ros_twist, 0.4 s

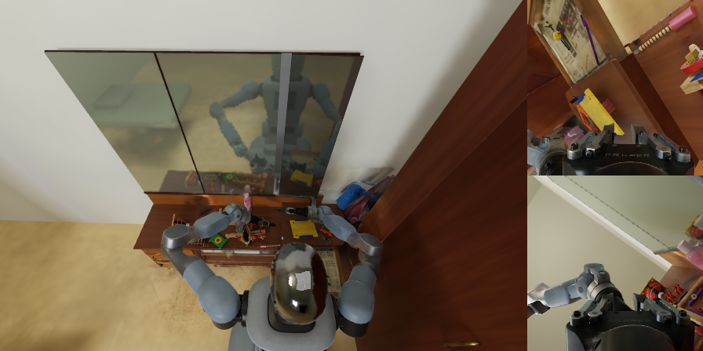R 553 28 260, 0 100 9, 58 7 -81, 28. L 506 36 154, 10 -81 -57, 56 52 -64, 24. Camera -124 76 1340, 66 2 -75, 3 -100 0

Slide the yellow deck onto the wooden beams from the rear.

right_twist: {linear: {x: 0.000, y: 0.000, z: 0.000}, angular: {x: 0.00, y: 0.00, z: 0.00}}
right_gripper: {position: 0.029}
left_twist: {linear: {x: 0.006, y: -0.099, z: -0.034}, angular: {x: -0.62, y: 0.49, z: 0.48}}
left_gripper: {position: 0.024}
